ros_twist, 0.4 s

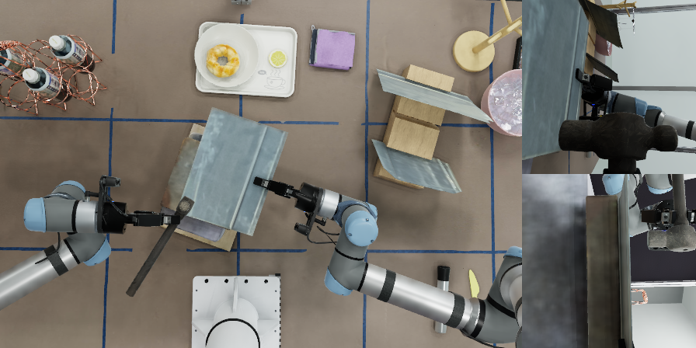R 409 -62 168, 32 95 0, 0 0 100, 4. L 315 141 283, -5 -99 -16, 0 -16 99, 22. Camera 379 -41 1300, 4 -3 -100, 0 -100 2

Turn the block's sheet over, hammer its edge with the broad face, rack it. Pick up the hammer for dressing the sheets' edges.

right_twist: {linear: {x: 0.000, y: 0.000, z: 0.000}, angular: {x: 0.00, y: 0.00, z: 0.00}}
right_gripper: {position: 0.000}
left_twist: {linear: {x: -0.002, y: 0.001, z: -0.001}, angular: {x: 0.00, y: 0.00, z: 0.00}}
left_gripper: {position: 0.000}
